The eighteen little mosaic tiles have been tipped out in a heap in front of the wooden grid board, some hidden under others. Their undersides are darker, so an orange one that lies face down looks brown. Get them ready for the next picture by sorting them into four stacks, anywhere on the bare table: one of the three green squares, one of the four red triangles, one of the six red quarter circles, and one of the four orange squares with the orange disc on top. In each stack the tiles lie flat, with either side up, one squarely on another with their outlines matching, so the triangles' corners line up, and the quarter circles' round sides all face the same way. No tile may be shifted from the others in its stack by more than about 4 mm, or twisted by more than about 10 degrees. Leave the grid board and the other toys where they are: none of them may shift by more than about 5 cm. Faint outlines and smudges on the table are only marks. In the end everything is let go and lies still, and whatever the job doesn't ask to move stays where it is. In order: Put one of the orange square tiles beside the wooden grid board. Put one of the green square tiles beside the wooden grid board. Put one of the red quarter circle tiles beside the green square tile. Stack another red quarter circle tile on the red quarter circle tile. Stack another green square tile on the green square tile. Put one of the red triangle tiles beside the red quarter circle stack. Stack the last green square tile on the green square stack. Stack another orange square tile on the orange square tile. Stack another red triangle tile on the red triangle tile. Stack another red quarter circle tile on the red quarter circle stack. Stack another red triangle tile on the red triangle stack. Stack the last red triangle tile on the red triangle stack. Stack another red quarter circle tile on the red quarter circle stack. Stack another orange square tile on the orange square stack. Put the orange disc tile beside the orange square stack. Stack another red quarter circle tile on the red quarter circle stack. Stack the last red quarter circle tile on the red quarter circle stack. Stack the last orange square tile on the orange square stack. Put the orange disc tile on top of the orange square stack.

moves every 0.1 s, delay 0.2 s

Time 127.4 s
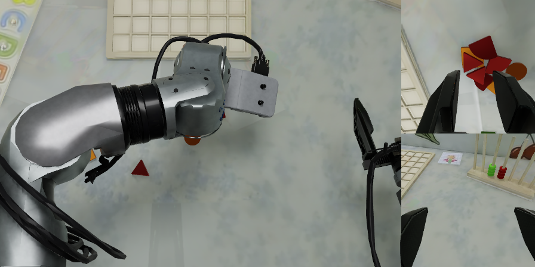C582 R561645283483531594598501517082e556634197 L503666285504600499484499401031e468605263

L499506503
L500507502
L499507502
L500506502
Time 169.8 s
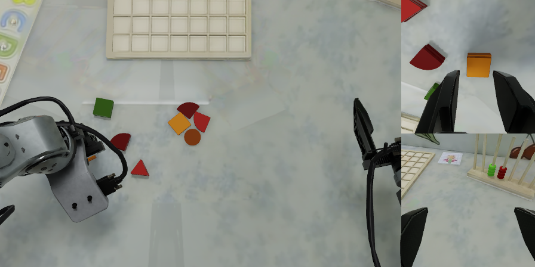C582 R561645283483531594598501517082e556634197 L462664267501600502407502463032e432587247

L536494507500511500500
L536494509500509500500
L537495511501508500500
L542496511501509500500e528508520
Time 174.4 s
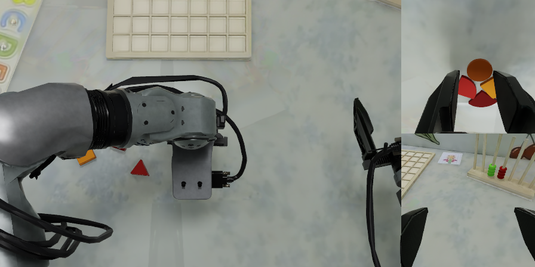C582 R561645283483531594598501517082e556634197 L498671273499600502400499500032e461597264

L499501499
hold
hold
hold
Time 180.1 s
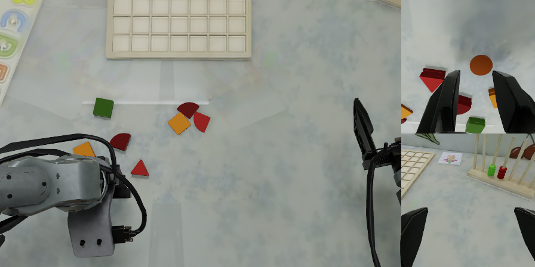C582 R561645283483531594598501517082e556634197 L469666257498600502401499484031e434591250

L529492520500475500500
L532493524500475500500
L532493527500474500500
L521494520501482500500
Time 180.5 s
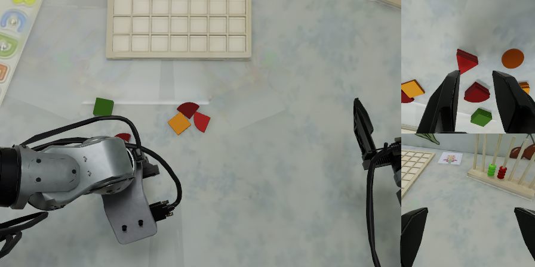C582 R561645283483531594598501517082e556634197 L480664263499600501408499460031e440593255

L522494521501482499500
L526494522501480499500
L522495519500484499500
L520495520501482500500
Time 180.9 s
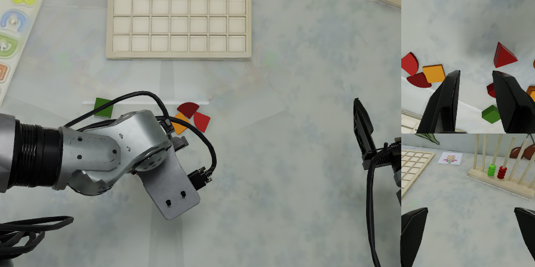C582 R561645283483531594598501517082e556634197 L488664268499600500416499446031e447595260

L520495519500482500500
L521495517501484499500e519510505
L515494516501483499500e514508503
L514494516501484499500
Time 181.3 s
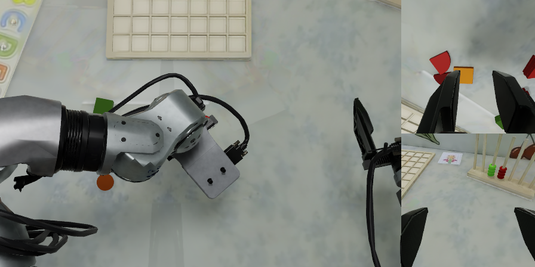C582 R561645283483531594598501517082e556634197 L495664272498600499427498431031e455599262

L514494516502485499500
L509495512500488499500
L507495509500485499500
L508495509500482499500
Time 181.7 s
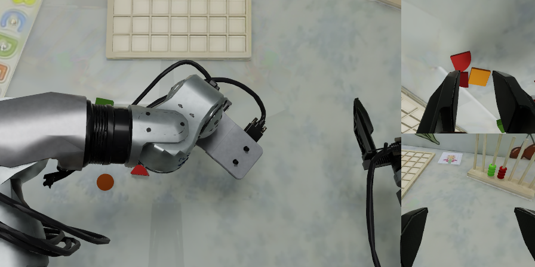C582 R561645283483531594598501517082e556634197 L500663276499600500440499420031e461601263

L507495507500484499500
L504498507500487499500
L502501507501489499500
L502503506501490499500
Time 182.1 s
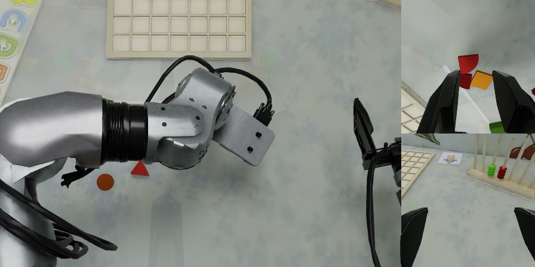C582 R561645283483531594598501517082e556634197 L501664277498600498453498412031e463603263

L502500506501492499500
L502497505501495499500
L502496504
L502496504
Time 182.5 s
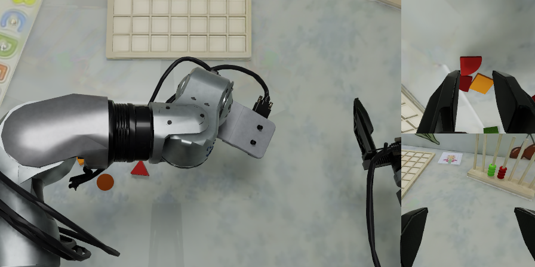C582 R561645283483531594598501517082e556634197 L501665277498600499459498409031e464605263

L502496503
L502496503
L501496503
L501497503
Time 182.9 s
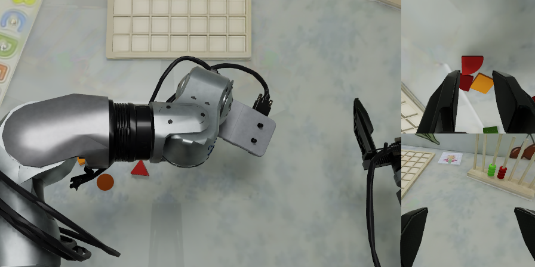C582 R561645283483531594598501517082e556634197 L501665278499600499460499408031e464605263

L500498502
L500499502
hold
hold
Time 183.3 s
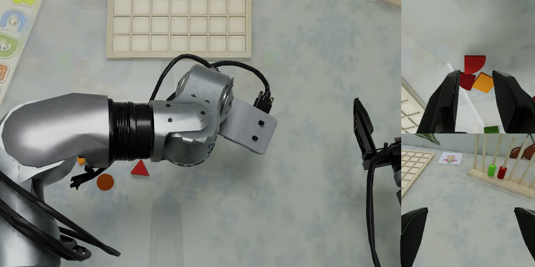C582 R561645283483531594598501517082e556634197 L501665278499600499461499408031e464605263

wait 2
L499505500
L499510501500500499500
L499513500
L499512500
L499511501
L500511499
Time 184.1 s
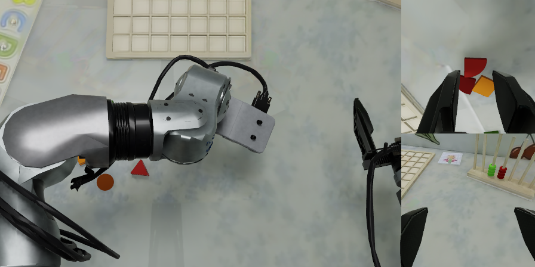C582 R561645283483531594598501517082e556634197 L501668279500600499462499408031e464606263

L500510499
L500508499
L500508499
L500506499
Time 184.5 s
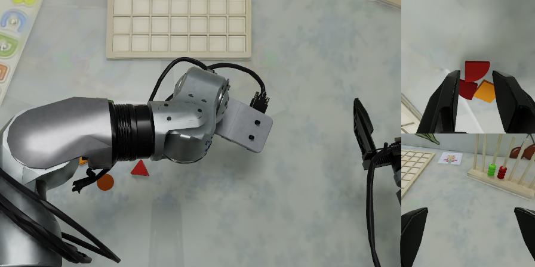C582 R561645283483531594598501517082e556634197 L501670279500600499462499408031e464608262

L500504499
L500503499
L500503498
L500503498
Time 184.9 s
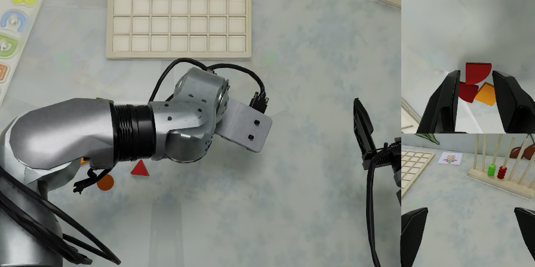C582 R561645283483531594598501517082e556634197 L501671279500600499462499408031e464608262

L500502499
hold
hold
hold
L500500499501500500484
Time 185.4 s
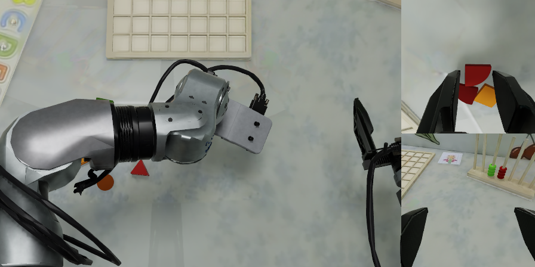C582 R561645283483531594598501517082e556634197 L501671279500600499461499408031e464609262

L501500499501500500484
L500500499500500500491
L501500499500500500493
L500500499500500500493
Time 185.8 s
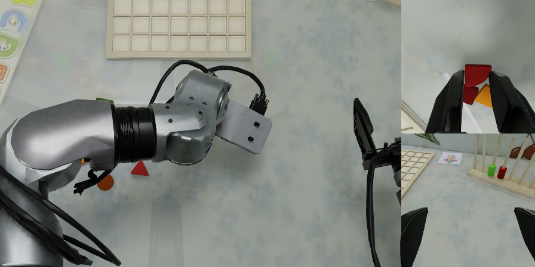C582 R561645283483531594598501517082e556634197 L501671279500600500461500408023e465609262

L500500500500500500493
L500493499
L500485500
L499483500500508500490
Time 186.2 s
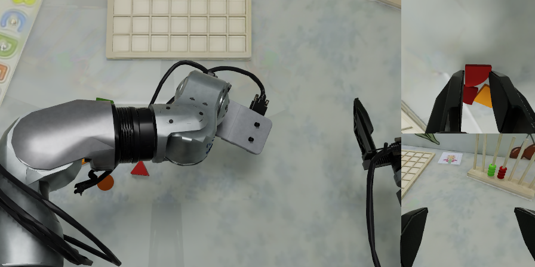C582 R561645283483531594598501517082e556634197 L501671279500600500461500408023e464608262

L498485500500516499490
L493489497500523500490
L490491497501525500490
L486492495501525500490
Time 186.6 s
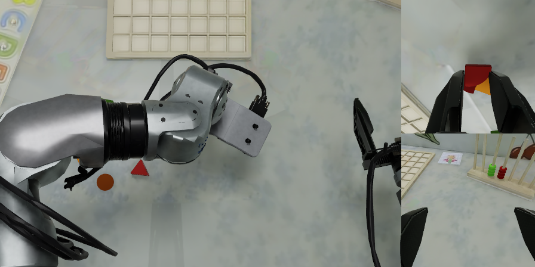C582 R561645283483531594598501517082e556634197 L500666279500600500449500414023e461604263

L484493494501525500490
L481493493501525500490
L480494493501525501490
L478495493501525501490
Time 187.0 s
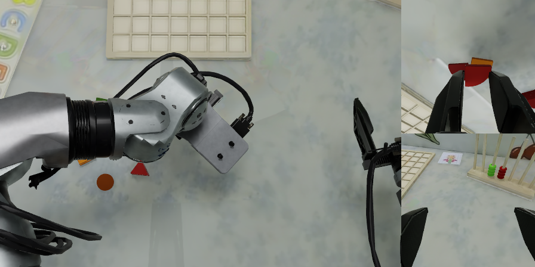C582 R561645283483531594598501517082e556634197 L493664277501600501425501434023e453599261

L477495492500526501490
L475496492500526501490
L476497491500526500490
L477498491500525500490
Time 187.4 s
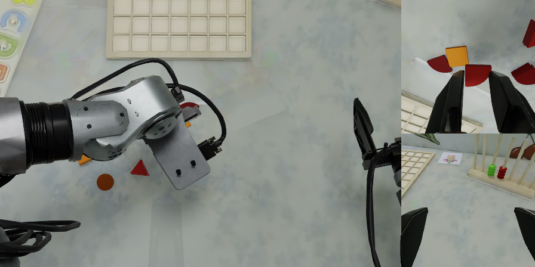C582 R561645283483531594598501517082e556634197 L486662275500600501411500455023e446595259

L478498492501525500490
L479498493501525501490
L481499493500524501490
L487500495500517501490
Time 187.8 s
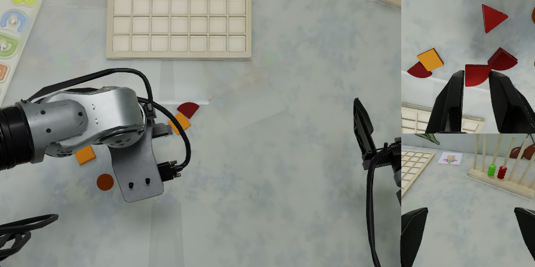C582 R561645283483531594598501517082e556634197 L477662272500600502402500482023e440592255

L489500496500516501490
L490499498500516500490
L490499499500514500490
L492500499500516501490e496502497
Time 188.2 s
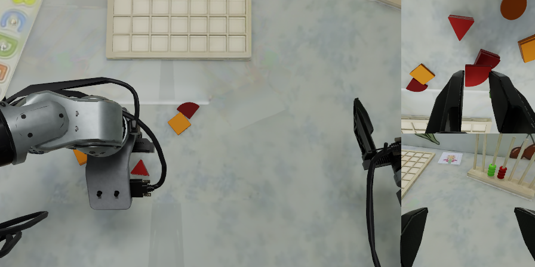C582 R561645283483531594598501517082e556634197 L473662270500600502400500508023e437591253

L493500500501518501490
L496502502501517500490
L497504503501513500490
L499507503500510501490
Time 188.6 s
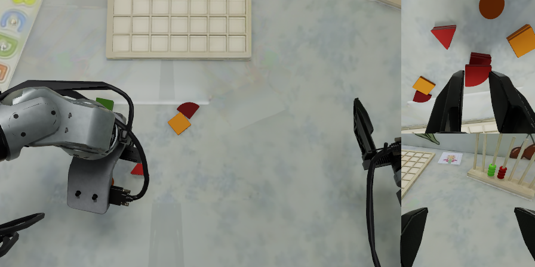C582 R561645283483531594598501517082e556634197 L471662270500600503404499527023e437592253

L500506501500506500490
L499503501
hold
hold
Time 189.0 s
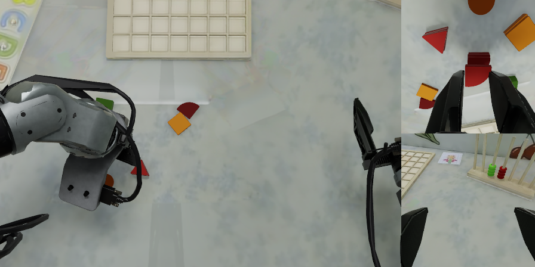C582 R561645283483531594598501517082e556634197 L471664270500600503406498535023e437592253

hold
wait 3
L500503500499499500490
L500506501
L500508501498499501490
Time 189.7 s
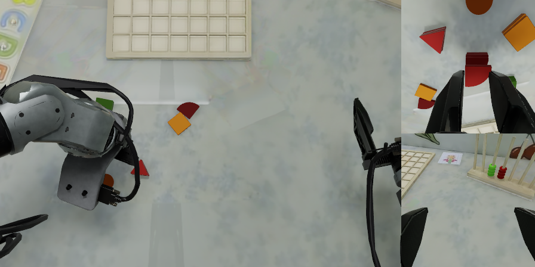C582 R561645283483531594598501517082e556634197 L471664270500600503406499534023e438593253

L500507501
L499507501
L499507500
L500505500
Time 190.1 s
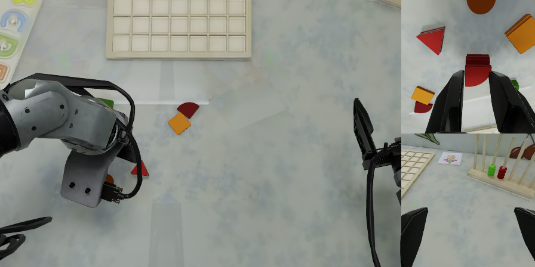C582 R561645283483531594598501517082e556634197 L471666270499600501406499533023e438594254

L500502500
hold
hold
hold
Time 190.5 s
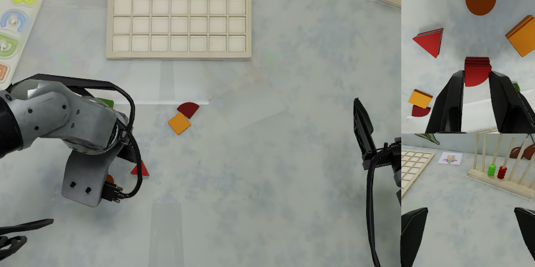C582 R561645283483531594598501517082e556634197 L471667271499600501406499533023e439594254

L500501500500501500514
L500501500500501500508
L500500500500500500505
hold
hold
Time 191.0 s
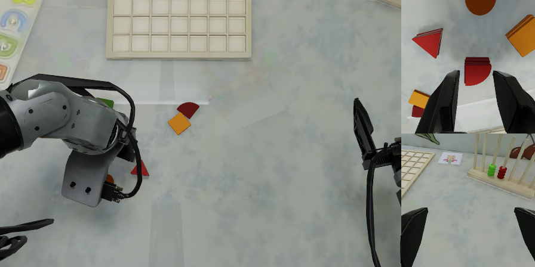C582 R561645283483531594598501517082e556634197 L471667271499600501406499533031e439594254

hold
L501493500
L501486500
L508485504500505500500
L516489506499510499500
L527494512499512499500
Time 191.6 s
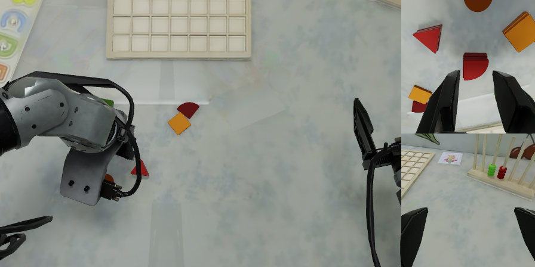C582 R561645283483531594598501517082e556634197 L471664271499600502406498534031e440593255

L533495517500510499500
L531496516500507499500
L528496516500506499500
L526496516500505499500
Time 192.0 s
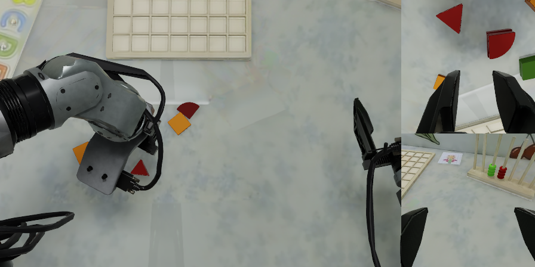C582 R561645283483531594598501517082e556634197 L482663275499600501413499549031e448593260

L526496515501505499500
L520496514501504499500
L517496512501505499500
L513496511501506500500
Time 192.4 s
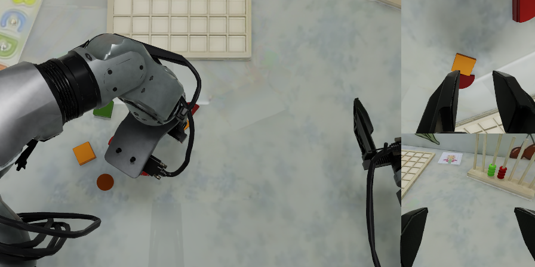C582 R561645283483531594598501517082e556634197 L491663279500600500417500555031e458594263

L510496510502506500500
L508496509501505500500
L506496507501503500500
L504499506
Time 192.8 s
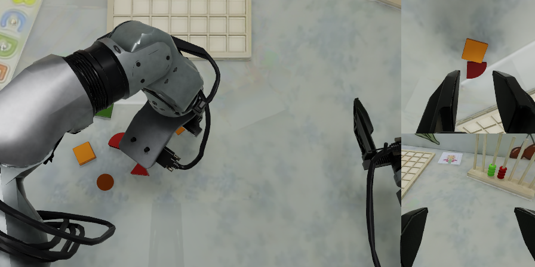C582 R561645283483531594598501517082e556634197 L495663280500600500421500561031e464594264

L502503506
L502505506
L500504504
L499501503
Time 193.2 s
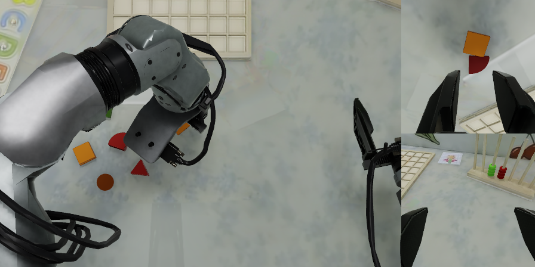C582 R561645283483531594598501517082e556634197 L496664282500600500421500562031e465595264

L499500502
hold
hold
L500505502
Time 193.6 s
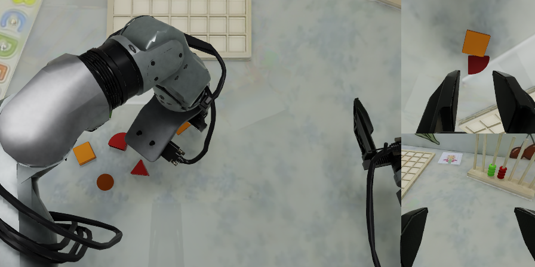C582 R561645283483531594598501517082e556634197 L496665282500600500421499562031e466596264

L500510502
L500512502
L500510502
L499506502
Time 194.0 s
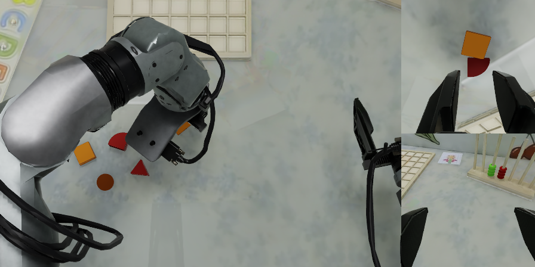C582 R561645283483531594598501517082e556634197 L496668282500600500421500562031e466597264

L499506502
L500507501
L500507501
L500506501
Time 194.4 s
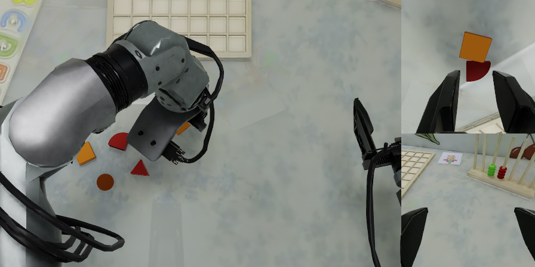C582 R561645283483531594598501517082e556634197 L496670282500600500421500562031e467599264

L499505501
L499504501
L499502501
hold
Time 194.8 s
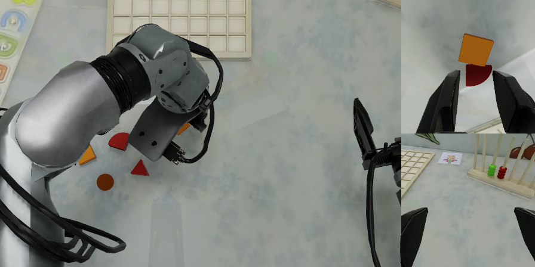C582 R561645283483531594598501517082e556634197 L496671283500600500421500561031e468600264

hold
hold
L500501500500501501484
L500501500500501501484
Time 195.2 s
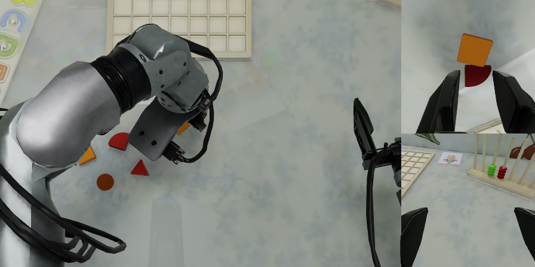C582 R561645283483531594598501517082e556634197 L496671283500600500421500562028e468600264

L499500500501500501490
L498500501501500501493
L498500500501500501493
L497500501500500501493
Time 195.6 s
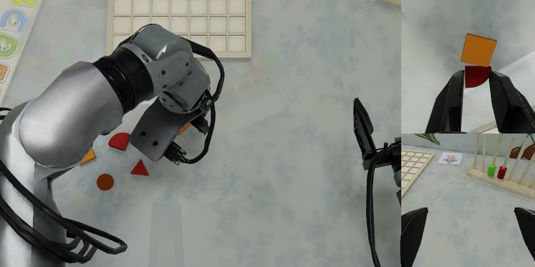C582 R561645283483531594598501517082e556634197 L496671282500600500422500562023e468600264

L498500501
L498501501
L498500501
L499500500
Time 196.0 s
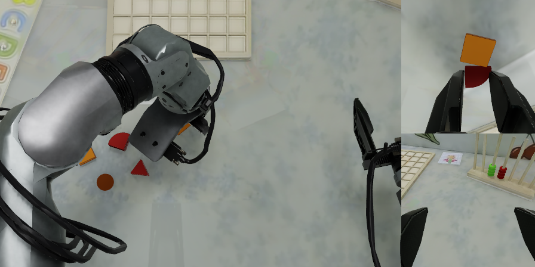C582 R561645283483531594598501517082e556634197 L496671282500600500422500562023e468600264

L499493500
L499485500
L493478495500495499490
L489475488499491498490
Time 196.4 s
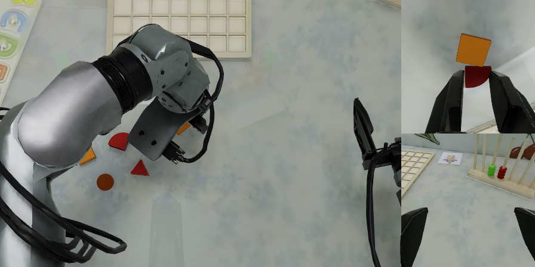C582 R561645283483531594598501517082e556634197 L494669283498600502421497561023e464598264

L481479481499489497490
L479484476499492497490
L480488478499494497490
L482491479499494497490
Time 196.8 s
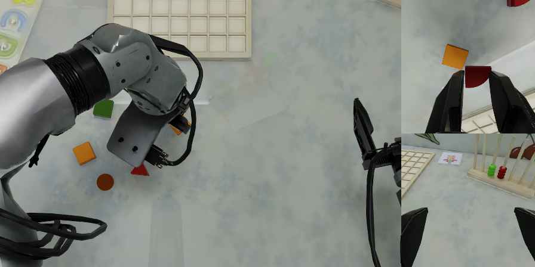C582 R561645283483531594598501517082e556634197 L484663279497600502413497550023e454594262

L482493481499494498490
L482495483500494498490
L486497484499496498490
L494498489
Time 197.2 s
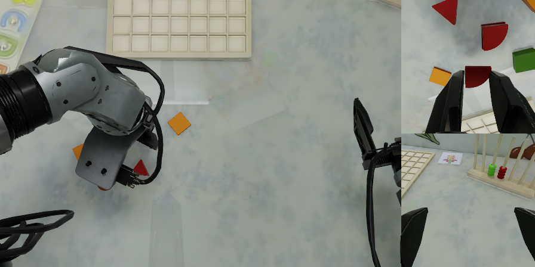C582 R561645283483531594598501517082e556634197 L476661274497600502410497543023e444592258

L495499491499498498490
L495500492499496498490
L493499492500495499490
L495500493500496499490
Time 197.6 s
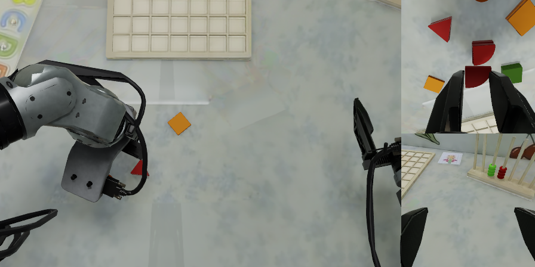C582 R561645283483531594598501517082e556634197 L472661271498600502407498538023e439591255

L498499493499497499490
L501503495
L503506497
L503508499
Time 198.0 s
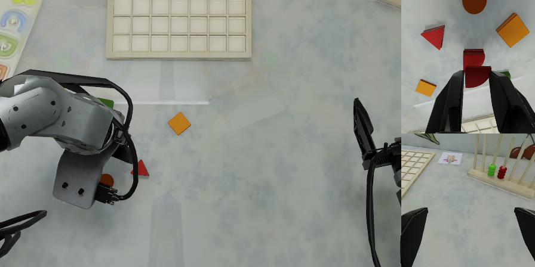C582 R561645283483531594598501517082e556634197 L470661270498600502406497534023e437591253

L503505500
L503502500
L503500500
L503500499
